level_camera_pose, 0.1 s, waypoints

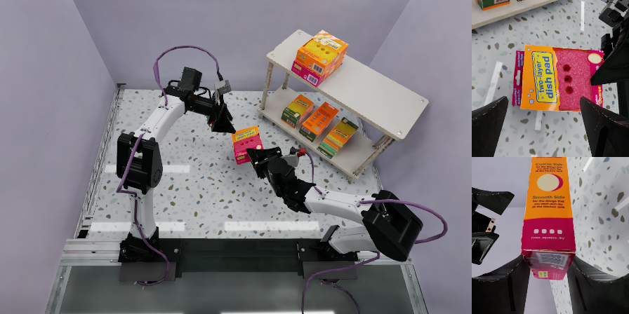R 80 797 441, -30 31 90, 29 93 -23, 38. L 6 751 540, 93 37 -3, 13 -39 -91, 86. Camera 962, 3 88 48, 100 -3 0
R520699360470531590529593477038 L502688385593537497513461409086

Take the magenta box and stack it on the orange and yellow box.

R523694362469531590528593477034 L501684383594534494508462408087
